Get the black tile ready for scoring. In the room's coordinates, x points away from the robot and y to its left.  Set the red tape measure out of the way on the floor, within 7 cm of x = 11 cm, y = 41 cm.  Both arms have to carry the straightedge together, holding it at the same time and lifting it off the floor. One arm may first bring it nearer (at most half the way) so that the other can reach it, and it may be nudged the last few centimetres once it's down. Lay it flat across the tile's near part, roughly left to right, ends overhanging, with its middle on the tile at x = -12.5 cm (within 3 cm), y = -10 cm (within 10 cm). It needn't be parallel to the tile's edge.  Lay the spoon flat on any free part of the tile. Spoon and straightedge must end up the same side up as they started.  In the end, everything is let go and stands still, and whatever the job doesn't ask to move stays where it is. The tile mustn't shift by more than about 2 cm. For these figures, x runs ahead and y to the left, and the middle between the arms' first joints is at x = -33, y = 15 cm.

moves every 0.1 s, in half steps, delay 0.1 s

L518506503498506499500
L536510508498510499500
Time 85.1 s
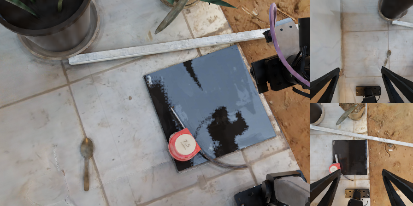C575 R568706325484590541594502534090 L401704263485590541594499535090

L580526515494524498500
L614532522494536500500
L641536524494542500500
L645536525494542500500
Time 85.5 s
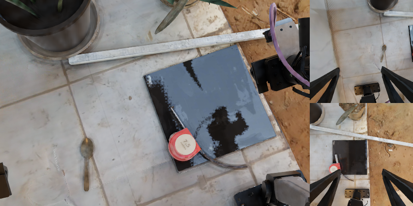C575 R568706325484590541594502534090 L419710266496593538599499514090

L644540527493540501500
L641542530493540501500
L641546535490538503500
L640550538490538503500
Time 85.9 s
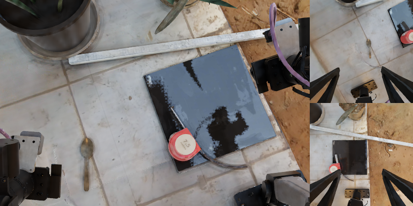C575 R568706325484590541594502534090 L442716270505594533599499488090

L642550537490540504500
L644546538492540503500
L647540541494542504500
L652532545499544502500
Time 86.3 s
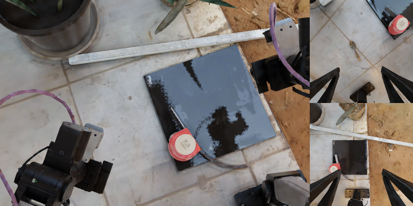C575 R568706325484590541594502534090 L466727274509597521593499463090

L652530545499544502500
L653532542497546503500
L652538539496546505500
L653544533495546507500
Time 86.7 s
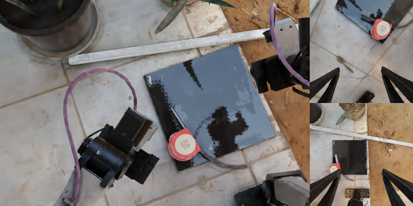C575 R568706325484590541594502534090 L491734281511598516581500442090

L635554524493542506500
L620562518493538508500
L581568508493526506500
L554570504494516504500
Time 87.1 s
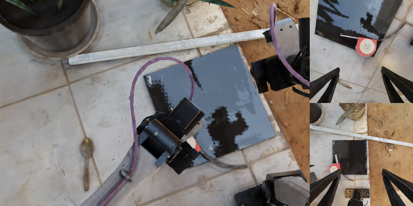C575 R568706325484590541594502534090 L514744287512599513568501426090

L525554497495508502500
L517540500
L510528497
L507522494
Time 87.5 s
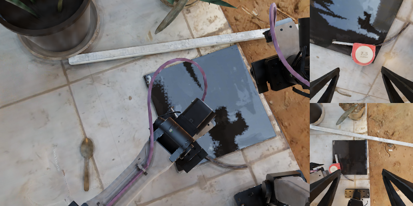C575 R568706325484590541594502534090 L519751288511599511565501424090

L506518491495504502500
L504518491495504502500
L503518488495504502500
L503516488495504502500
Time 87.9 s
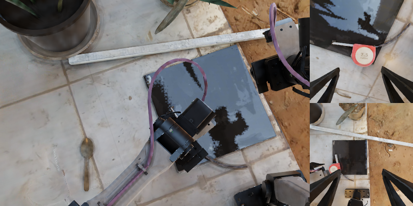C575 R568706325484590541594502534090 L519751289512599512565501424090

L503516488495504502500
L503514488495504502500
L503514488495504502500
L503514488495504502500
L503514488495504502500
L503514488495504502500
L502512490495504502500
L502512490495504502500
L501512492
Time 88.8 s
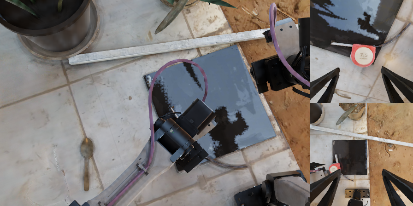C575 R568706325484590541594502534090 L519752288512599512564501423090

L501510492
L500508494
L499508493
L499508493
L500508494
L500508494
L499508493
L499508493
L500508494
L500508494
L501526492
L502544490497504503500
L504564491497506503500
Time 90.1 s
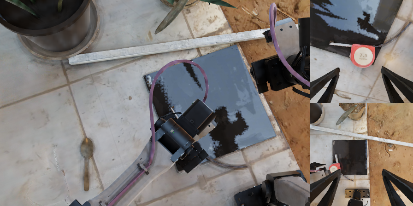C575 R568706325484590541594502534090 L519755288511599510564501423090

L507564494
L511560500
L511546504
L511536504
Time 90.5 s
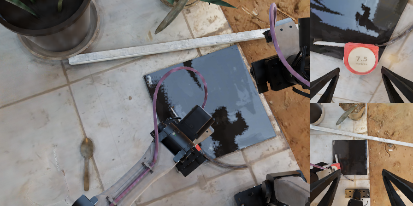C575 R568706325484590541594502534090 L519764286510599509563501422090

L511530504
L508528501
L506528500
L504528500
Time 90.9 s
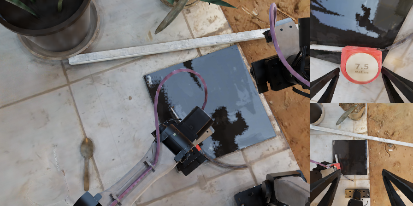C575 R568706325484590541594502534090 L520768287511599510562501422090

L505522498
L503522497
L503522497
L501520496
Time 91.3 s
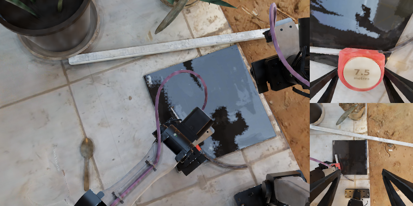C575 R568706325484590541594502534090 L520770288511599510562501422090

L501516496
L500512496
L500510496497502501460
L500510494497502501460
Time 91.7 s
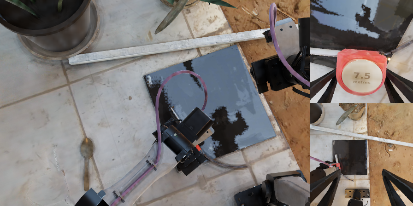C575 R568706325484590541594502534090 L520771288512599510562501422080

L500510496497502501460
L499510497499502502460
L500510496499502502460
L498510495
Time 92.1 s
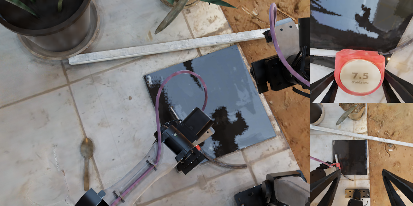C575 R568706325484590541594502534090 L520771288512599510562501422081

L500510496
L500510496
L498510495
L497510497
L499510497
L498510495
L500510496
L498510495
L497510497
L500510496
L498494495
L496476494
L492432493
L491386490
L474352496500494500490
L461330506507486494490
L424354513507462494490
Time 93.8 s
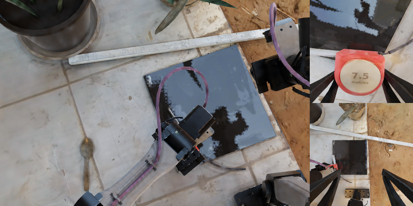C575 R568706325484590541594502534090 L519764286508599506562500422081

L391382519509438495490
L364418528506420496490
L353450530507414499490
L356462533507412499490
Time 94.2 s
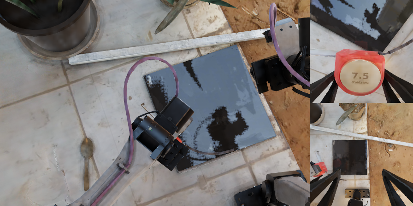C575 R568706325484590541594502534090 L503751287506599508581499441081

L363462536512412496490
L369456542517412496490
L369452542519412497490
L366452544518412498490
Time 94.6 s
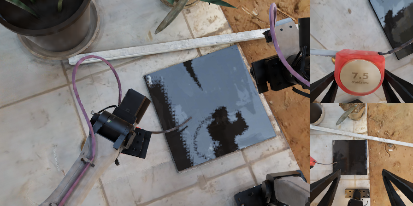C575 R568706325484590541594502534090 L480753290500600507598501480081

L363456540517412500490
L360460537516412502490
L360462532514412501490
L359460530514412503490
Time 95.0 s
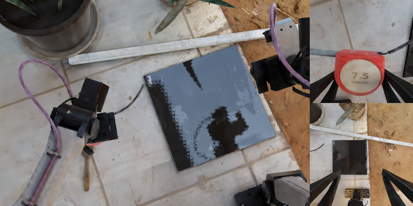C575 R568706325484590541594502534090 L456752296495600508596502529081

L357460529513412505490
L357460529512412507490
L357462534512412507490
L359472534510414508490
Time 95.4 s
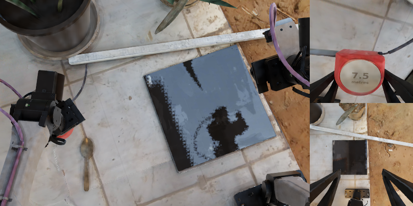C575 R568706325484590541594502534090 L437751300492599508577502563081

L362488529506414507490
L380522519501428507490
L400550514501444507490
L435572511501466507490
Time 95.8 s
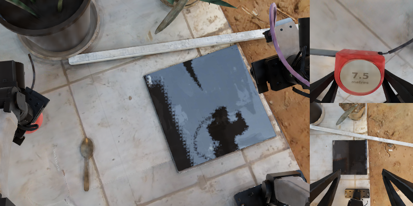C575 R568706325484590541594502534090 L417754304489599504546501589081

L459584512503480508490
L474576511506490507490
L475562514508492507490
L476536518510494508490
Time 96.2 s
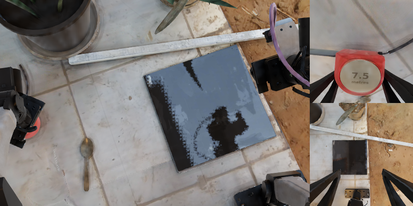C575 R568706325484590541594502534090 L413770303488599501538504592081

L475518520510494508490
L477504515506494507490
L479502504501494507490
L481502499500494506490
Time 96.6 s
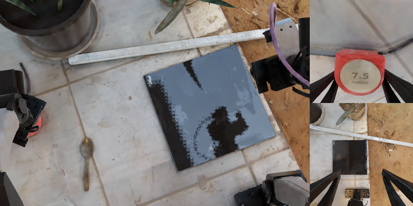C575 R568706325484590541594502534090 L412772306487599505538500592081

L482502497500494506490
L482502497498494506490
L482502497498494506490
L483502495498494506490
L483502495498496506490
L483502495498496506490
L483502495498494506490
L483502495498494506490
L483500495498496506490
L483502495498496506490
L483502495498494506490
L483502495498496506490
L483502495498496506490
L483502495498496506490
L483502495498496506490
L483502495498496506490
L483502495499496504490
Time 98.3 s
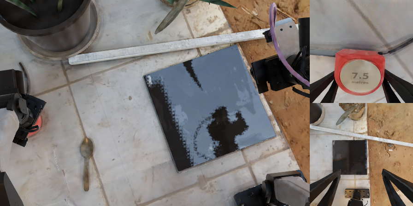C575 R568706325484590541594502534090 L412772306487599505538500593081

L487500495
L489500496
L491500494
L491500496
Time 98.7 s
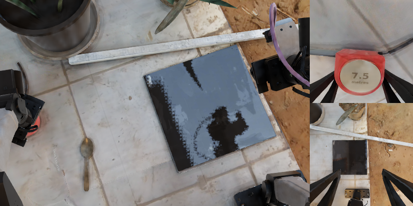C575 R568706325484590541594502534090 L411773306486599505537500593081

L491500494499498504514
L491500494499498504510
L491500494499498504509
L496500494
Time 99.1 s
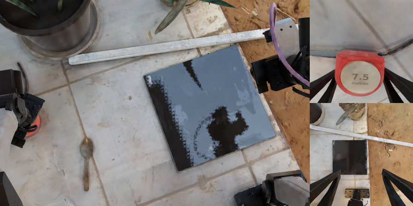C575 R568706325484590541594502534090 L410772306485599506537500593089

L500502494
L500502494
L503482493
L505464493
L513414490
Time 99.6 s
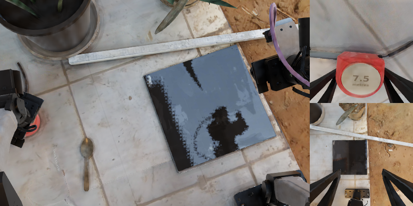C575 R568706325484590541594502534090 L410772306484599505536501593089

L519364490
L542354476505522504493
L563362454508544507493
L594406426508572512486
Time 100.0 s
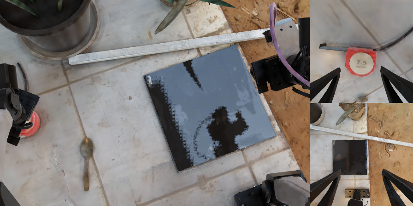C575 R568706325484590541594502534090 L412757304483598508541500591083

L609450414507590516489
L609480416511598515484
L604482434520602514489
L606478445530602512485
